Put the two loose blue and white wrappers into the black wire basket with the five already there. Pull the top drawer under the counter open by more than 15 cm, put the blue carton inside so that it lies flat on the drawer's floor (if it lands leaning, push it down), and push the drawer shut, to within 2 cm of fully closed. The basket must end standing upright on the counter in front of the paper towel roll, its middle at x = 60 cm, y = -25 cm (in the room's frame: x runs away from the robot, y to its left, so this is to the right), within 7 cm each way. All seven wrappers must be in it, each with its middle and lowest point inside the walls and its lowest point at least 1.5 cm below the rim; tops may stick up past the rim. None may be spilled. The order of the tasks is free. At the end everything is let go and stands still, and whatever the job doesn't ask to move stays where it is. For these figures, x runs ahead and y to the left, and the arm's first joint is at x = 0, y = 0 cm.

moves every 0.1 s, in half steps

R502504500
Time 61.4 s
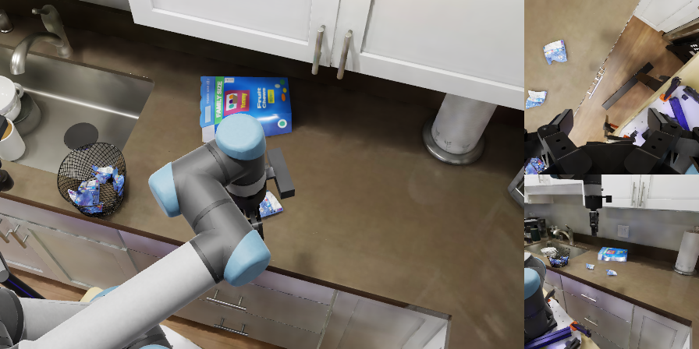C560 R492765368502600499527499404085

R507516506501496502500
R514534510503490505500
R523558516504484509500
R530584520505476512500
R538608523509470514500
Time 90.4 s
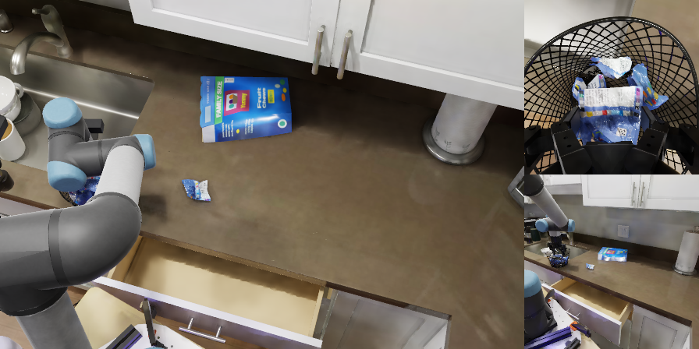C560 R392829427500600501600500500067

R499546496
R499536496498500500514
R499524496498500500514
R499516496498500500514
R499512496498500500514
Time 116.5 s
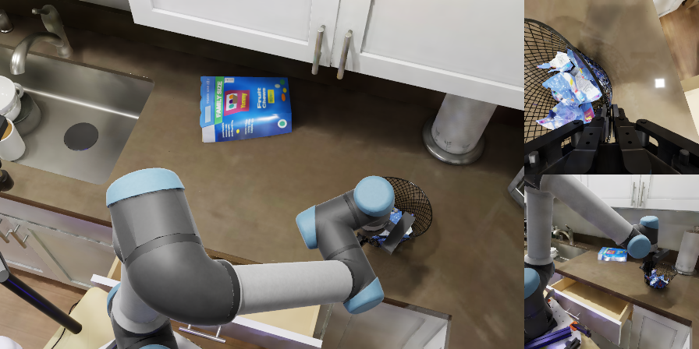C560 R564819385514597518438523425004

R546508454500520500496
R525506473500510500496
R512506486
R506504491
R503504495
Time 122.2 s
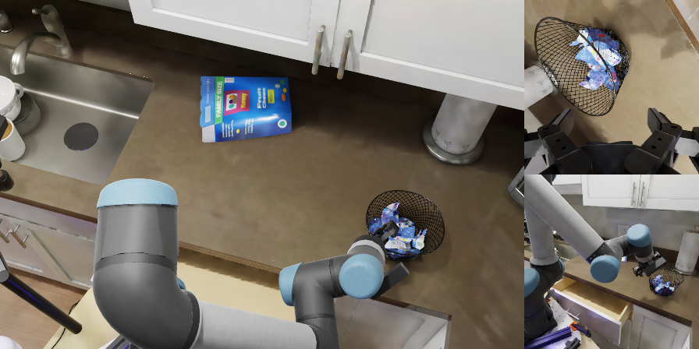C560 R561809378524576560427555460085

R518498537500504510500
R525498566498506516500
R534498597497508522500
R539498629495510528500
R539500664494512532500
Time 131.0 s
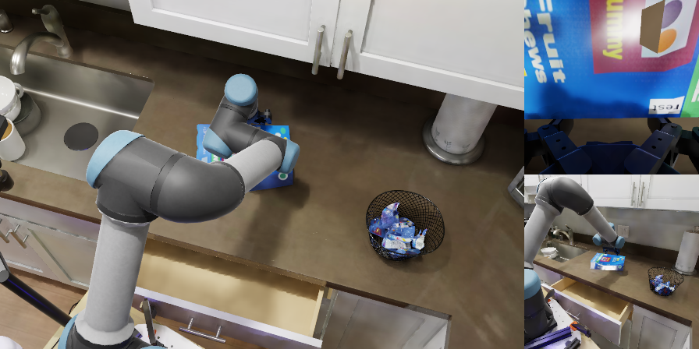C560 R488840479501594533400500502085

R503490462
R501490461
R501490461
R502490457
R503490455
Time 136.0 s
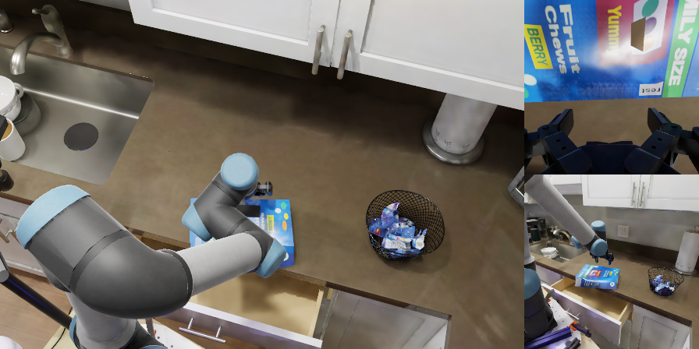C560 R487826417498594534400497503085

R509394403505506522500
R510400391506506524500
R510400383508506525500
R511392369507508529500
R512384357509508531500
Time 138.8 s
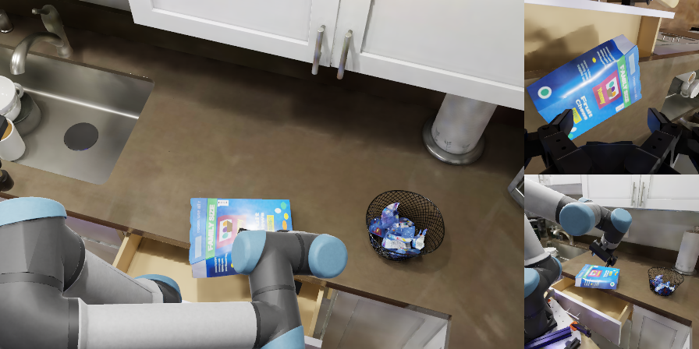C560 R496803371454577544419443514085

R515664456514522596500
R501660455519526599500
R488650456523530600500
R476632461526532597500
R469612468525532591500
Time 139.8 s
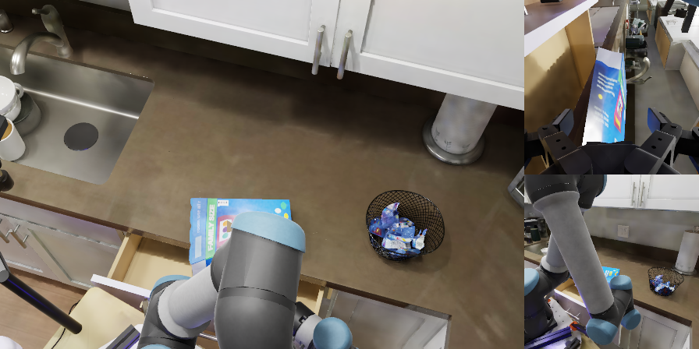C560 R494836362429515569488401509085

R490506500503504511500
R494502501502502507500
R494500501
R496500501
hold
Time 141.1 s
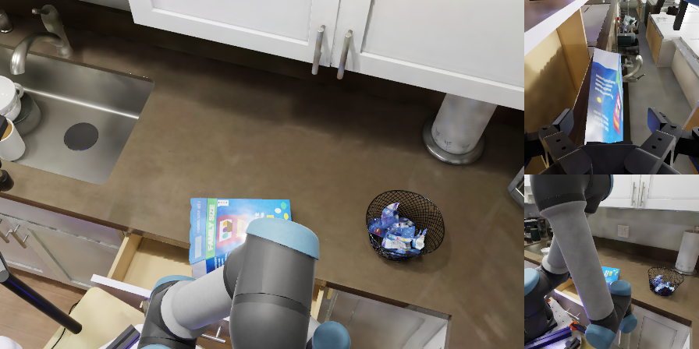C560 R492837363430508571495400506085

R470512530508500508500
R468512531508500508500
R465512533508500508500
R468510531508500508500
R468510531505498505500
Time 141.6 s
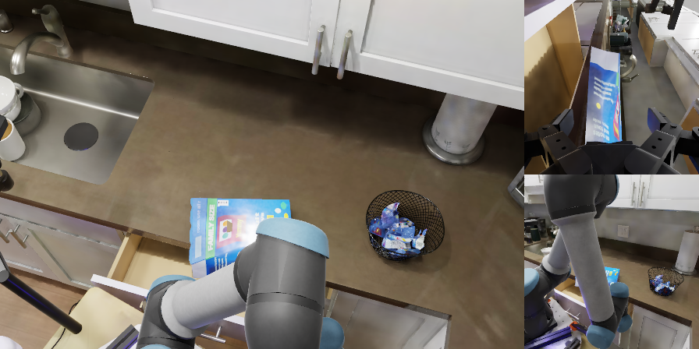C560 R487838367430501571499400501085

R467508533
R465506535
R470504530
R468504531
R468504531
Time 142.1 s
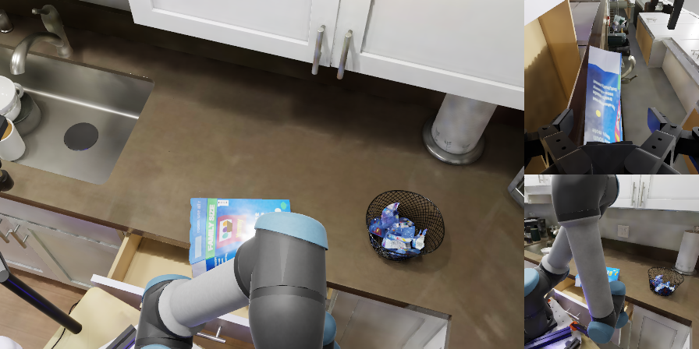C560 R482839372429500571500400500085

R467504533
R470504530
R478502522
R487502513
R492500508500500500460
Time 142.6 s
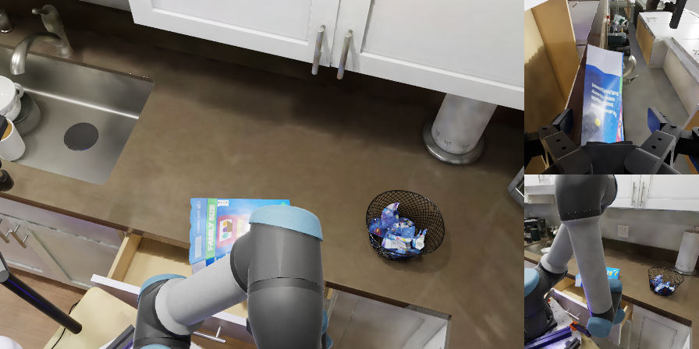C560 R479840376429500571501400500085

R495500503500500500460
R498500501500500498460
hold
R500502500500500498460
R500500500500500498460
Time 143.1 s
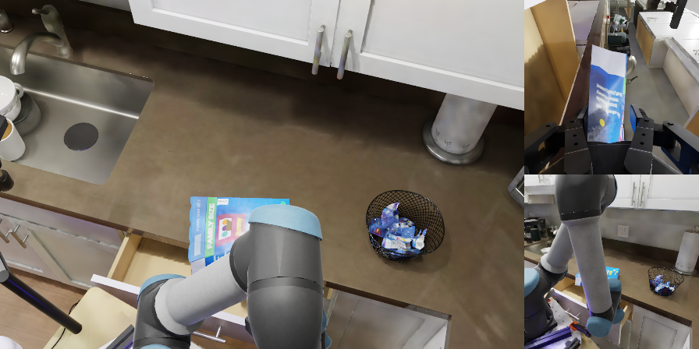C560 R478840376429500571500400500045

R500500500500500500460
R500500500500500500460
R500500500500500500460
R502500500500500500460
R502500500500500500460
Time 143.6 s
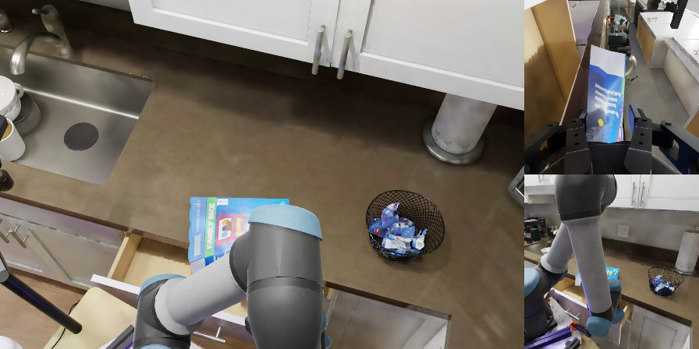C560 R478840376429500571500400500042

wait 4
R502472499498500501490
R503444495496500501490
R513422487483512504490
R526408477472522506490
R536402470462532505490
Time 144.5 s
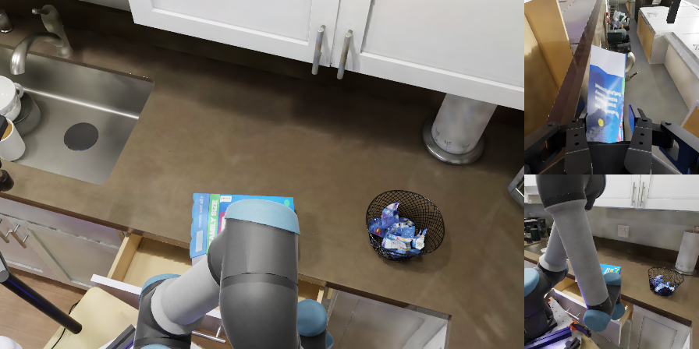C560 R479833375431502572501400504042

R544400463453540505490
R547400460451544507490
R548402456449546508490
R541414458444536509490
R532428460441526513490
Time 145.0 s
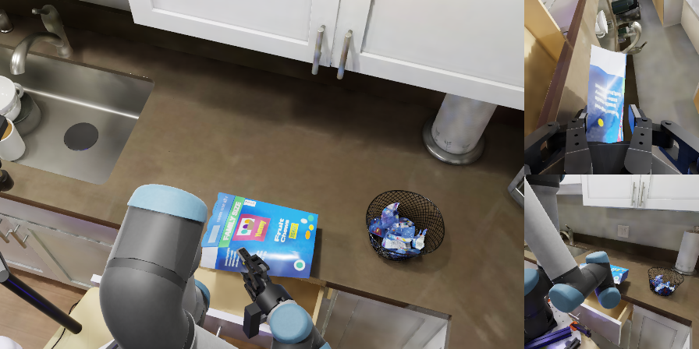C560 R487818370446520582507404527042

R525440463439516516490
R521448466436508517490
R519454465434504519490
R517456465434502519490
R515458464434500519490
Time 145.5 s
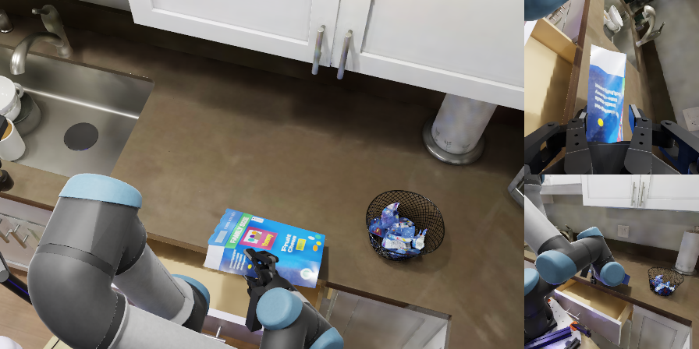C560 R490809365449541575517419556042

R515458464434500519490
R513458464431500520490
R513458464431500520490
R515456464431500520490
R515456464431500520490
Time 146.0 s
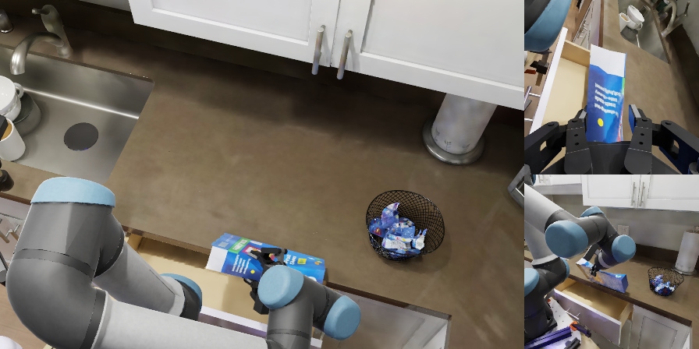C560 R492802359442560555524448582042

R511466472449500514490
R509478482465500510490
R505488489480500505490
R503496495489500503490
hold
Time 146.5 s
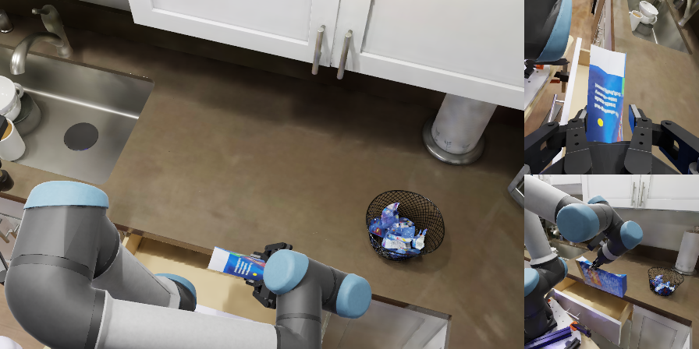C560 R494799356439566544527465590042

hold
hold
hold
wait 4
R496510499
R492522500498500500490
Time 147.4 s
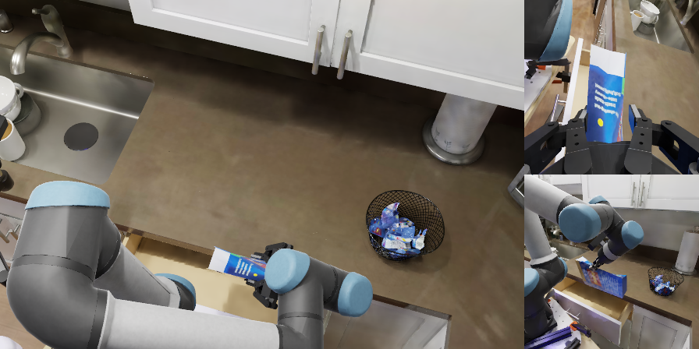C560 R494799356439566543527467590042

R488534499
R485542501494502499490
R484546500494502499490
R485538501494502501490
R485538501494500501490
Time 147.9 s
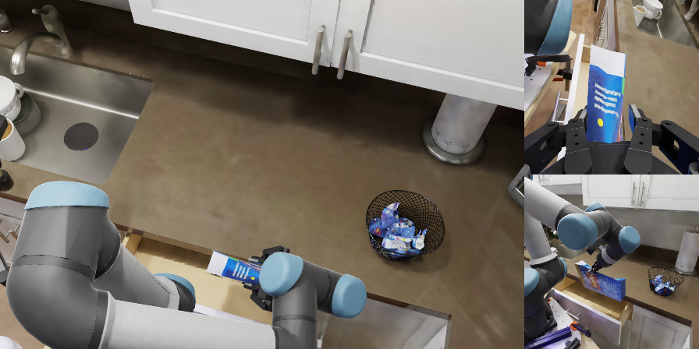C560 R492805356439568542527468591042

R484540500494500501490
R484544500494500501490
R482546500492500500490
R482548500492500500490
R484538500494500501490
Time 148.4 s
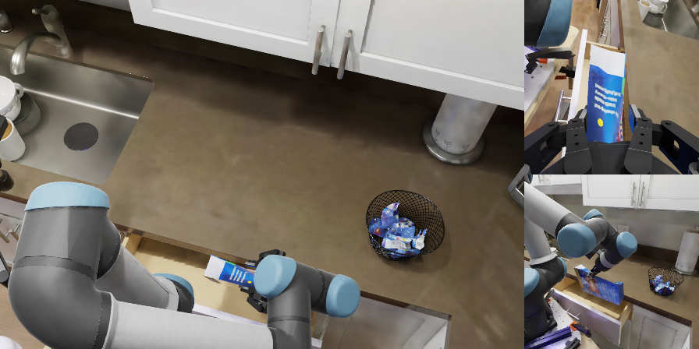C560 R491810356440569539527471592042

R483540502
R483540502498502500490
R483544504500502498490
R483546504
R483548504503502497490
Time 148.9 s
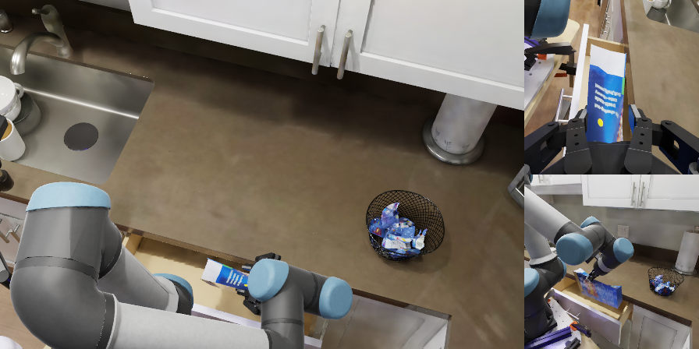C560 R488817356440570539527472592042

R485538503
R485540504505502497490
R486540505507500498490
R486544507507502496490
R484546506509502496490
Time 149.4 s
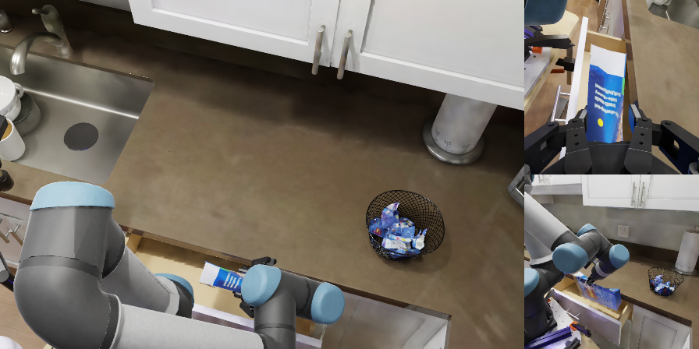C560 R487822357442571540527470591042

R484548506509502496490
R486538505507502496490
R486538505507500496490
R486538505507500496490
R486542507509502496490
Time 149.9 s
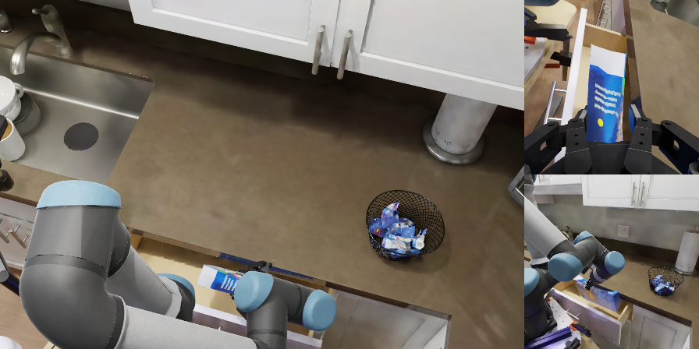C560 R485829358444570544526465590042

R486546507509502496490
R486548509509502496490
R488538507507502498490
R491538510511502497490
R493538511514502495490
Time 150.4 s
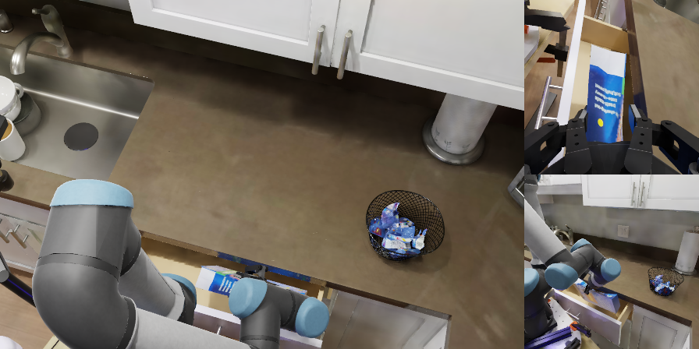C560 R483835359446570547526460588042

R497542514518500494490
R498544516520500493490
R499536514517500496490
R499536514518502494490
R500536516518502494490
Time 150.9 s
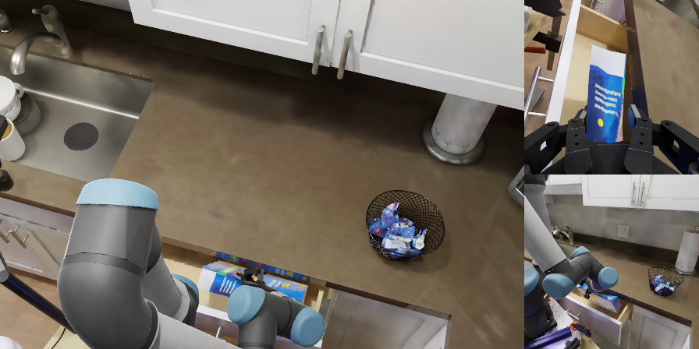C560 R483841361448567553524452584042

R502540517520502495490
R502542519522502493490
R503534515517500496490
R502532519515500496490
R503532521513500497490
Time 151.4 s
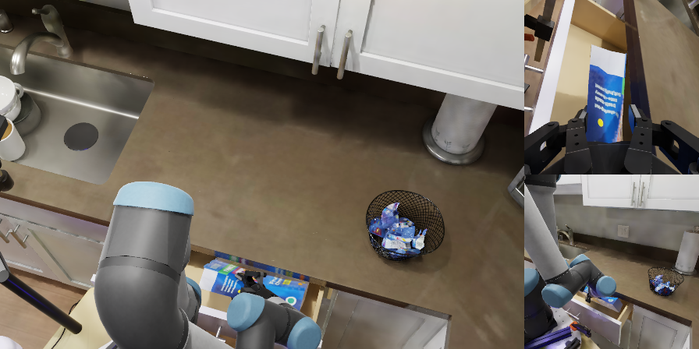C560 R484847363450563560523443579042

R505532524511500497490
R506534528511502498490
R505534532509500498490
R505532530506500499490
R503524523
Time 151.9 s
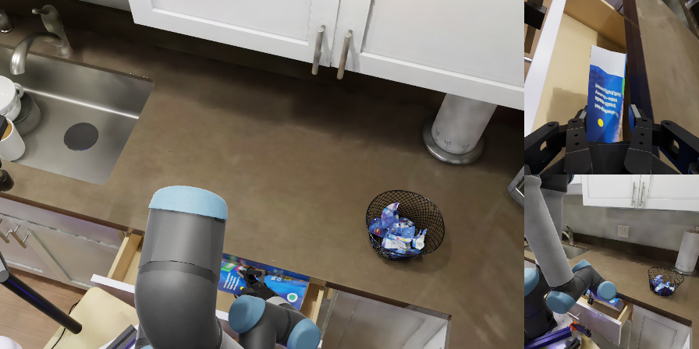C560 R485852367451561563522439576042

R501514515
R500508508502500500530
R499504504502500500530
R499502504500500500530
R500500502500500500530
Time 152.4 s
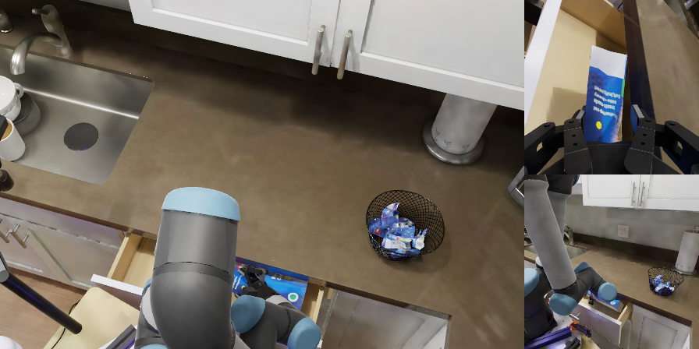C560 R485853369451560563522438576055

R500500502500500500525
R500500500500502500510
hold
hold
hold
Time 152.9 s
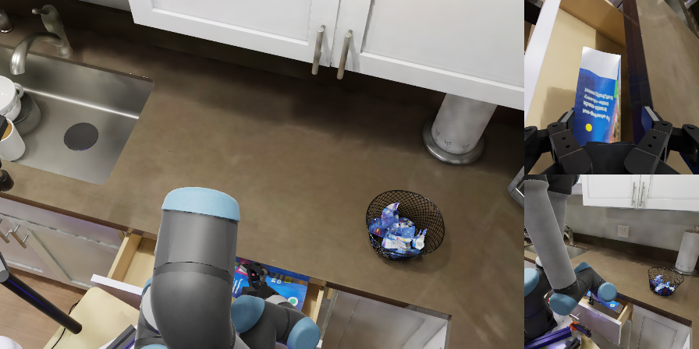C560 R485853369452560564522438575072

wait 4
R518476476
R539452450
R549430425495490497485
R557418411490482491485
R555412402483472486466
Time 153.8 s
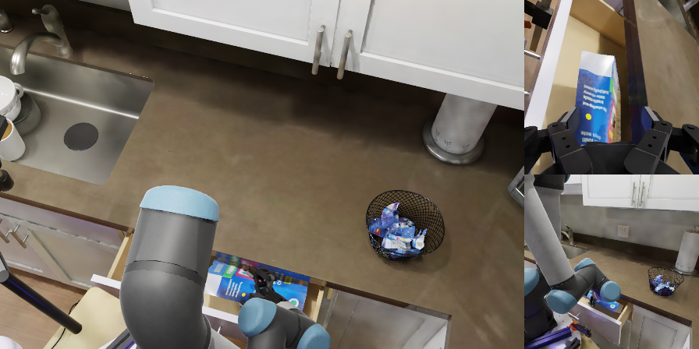C560 R490847361451562561520439577066

R551410399478466482466
R548408396474462479460
R546408396471458476462
R546406394471458476460
R546406394471456476462
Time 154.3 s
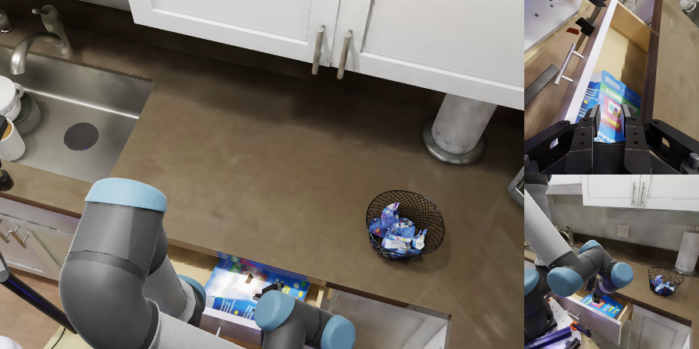C560 R497833346448574543498449586022

R536428420478466482475
R526450445484476488481
R514470468491486494494
R508484483495492497500
R504492493
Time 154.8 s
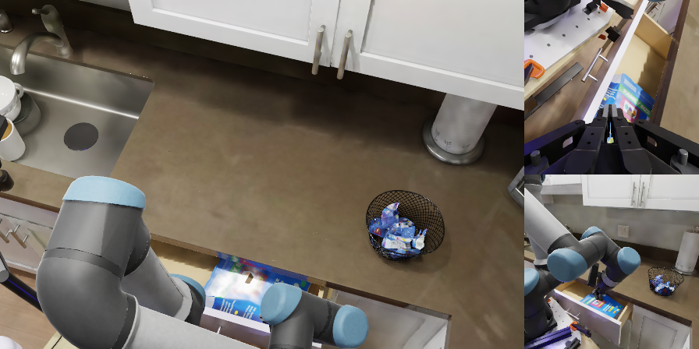C560 R501826338448580531485456589001

R503494497
hold
hold
hold
hold
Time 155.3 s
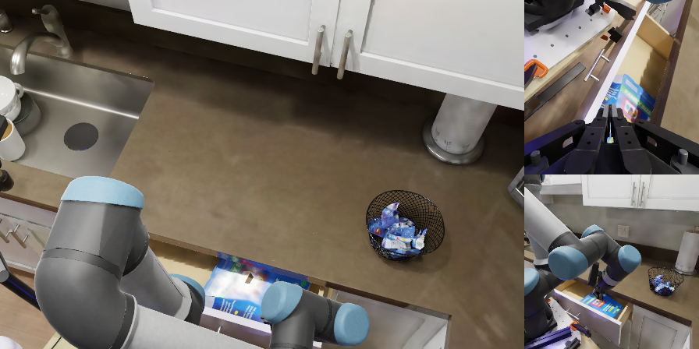C560 R501826337448580529484457589001

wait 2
R502512499
R508538494499498498499
R514574485497494495499
R516614477493490494499
R514648468490486491499
R507668465488482491499
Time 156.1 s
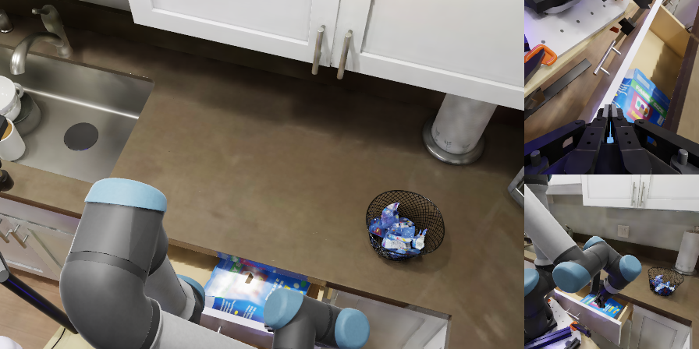C560 R504837335450583525479460589001

R496674464488482491499
R485666468488482491499
R478642472489484493499
R478608478491488496499
R481572485493492496499
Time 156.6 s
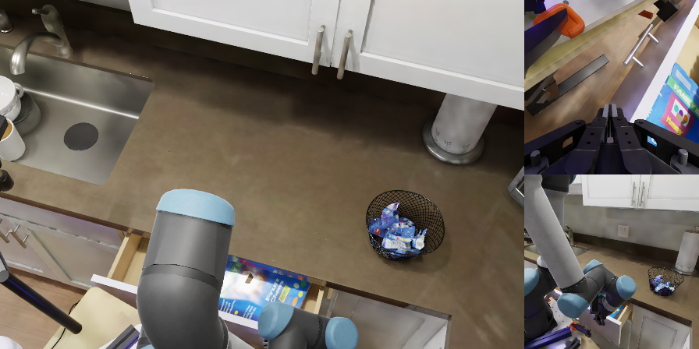C560 R503860330452586516470466589001

R485542492496494499499
R489522495
R492512498
R494506499
R494504499
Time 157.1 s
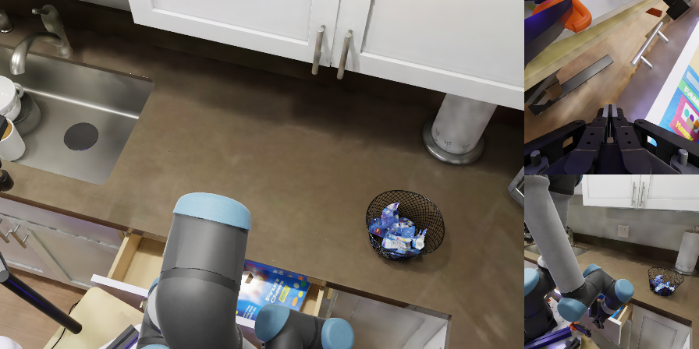C560 R502864330452587514468468589001

R496502501
R496502501
hold
hold
hold
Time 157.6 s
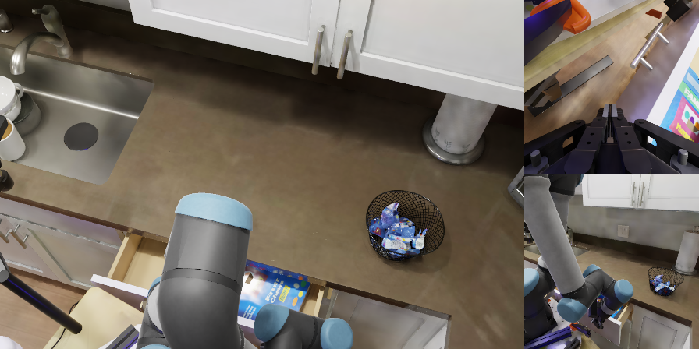C560 R501864330452586514468468589001

hold
R505500512507506498499
R508500525513510497499
R512500536520514495499
R514500543524514495499
R516500545526516494499
R515498547528516494499
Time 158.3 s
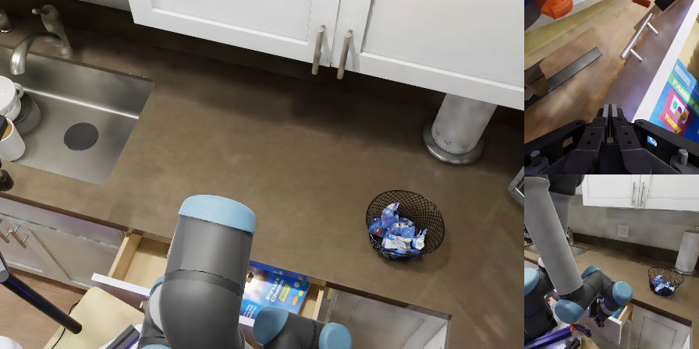C560 R502864335455585525473460587001

R517498549528518494499
R517498549528518494499
R517500549528518496499
R517500549528518496499
R519500550529518499499
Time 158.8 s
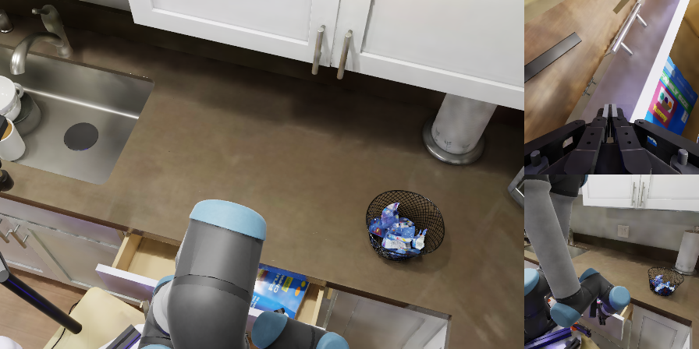C560 R504864341459582539479449584001

R519500550529518499499
R519498550529518501499
R519498550529518501499
R519498550529518501499
R519500548526518502499
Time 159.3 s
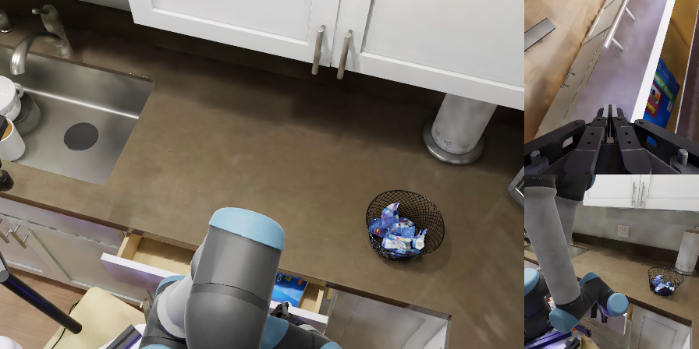C560 R507864350463574556487437576001

R519500548526518502499
R519500548528518505499
R519500550528518505499
R519500548527518507499
R519500548527520509499
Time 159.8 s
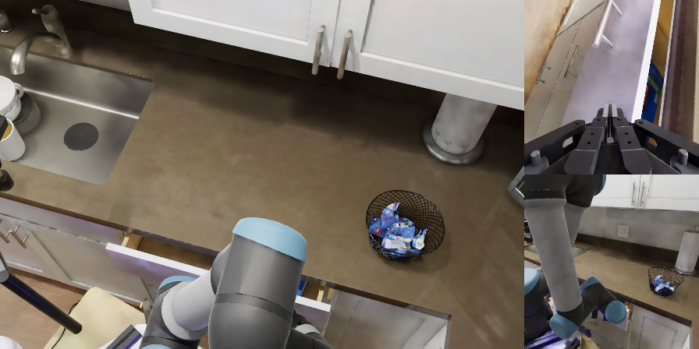C560 R508864356466566567494427568001

R519500548526520510499
R521498548526520512499
R517498539520516509499
R519498540520516513499
R519500540521516513499
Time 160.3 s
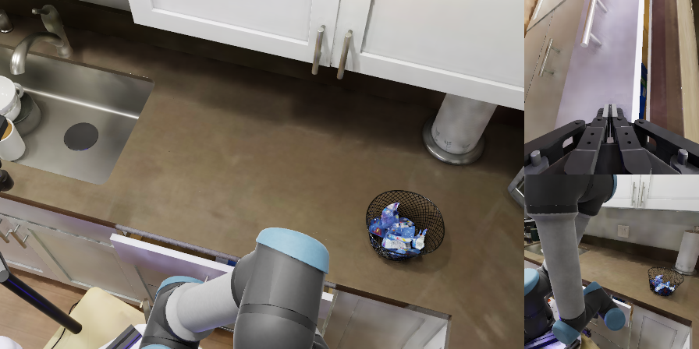C560 R510864364470554578505419558001

R519500542521516515499
R518500544522518518499
R520500546522518520499
R520500546522518520499
R516500535517514514499
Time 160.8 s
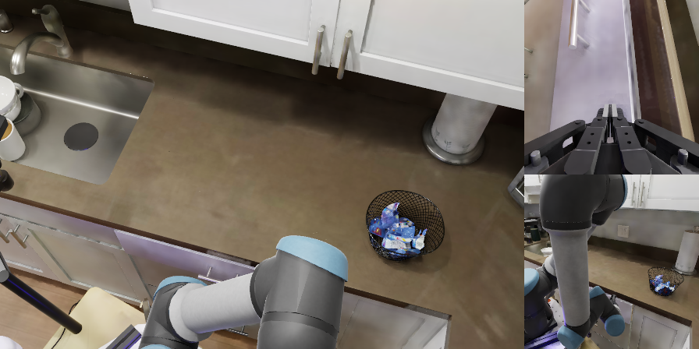C560 R512864370472544586517414549001

R513500524512510509499
R509500513507506504499
R507500506
R499480477502502500514
R491460451502500500507
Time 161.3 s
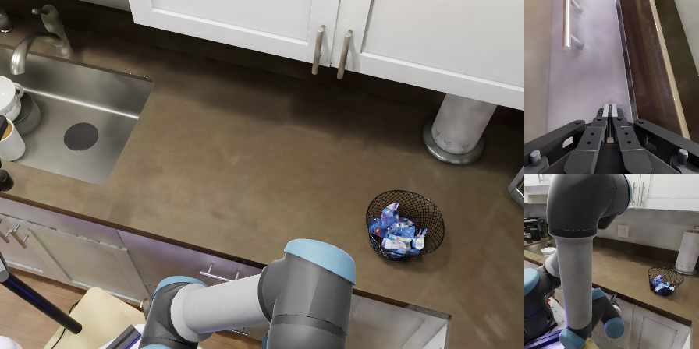C560 R513864372474538589522413544001

R484436428500500500540
R479418417500500500540
R476404412500500500540
R474398411500500500540
R479420433500500498540
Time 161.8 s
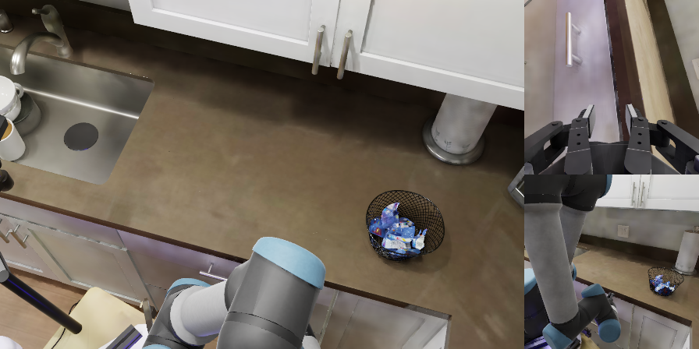C560 R510852360474538589522413544043

R486444455500500498540
R492468473500500498535
R495484486500500500535
R498492493500500500525
R499496496498500500511
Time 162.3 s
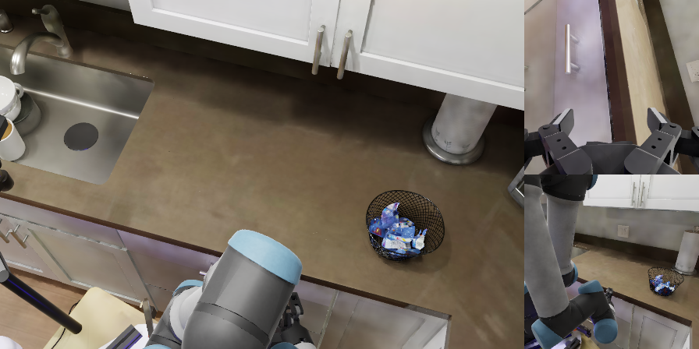C560 R509847356474537589522413543084

hold
hold
hold
hold
hold
